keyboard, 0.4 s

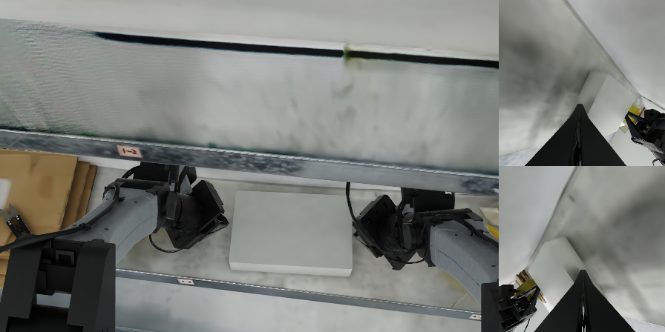R 146 866 395, -39 84 38, 59 55 -59, 0. L -88 861 420, 49 83 26, 75 -55 37, 0. Camera 899, -4 85 52, 100 5 0

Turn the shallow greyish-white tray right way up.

R> a1
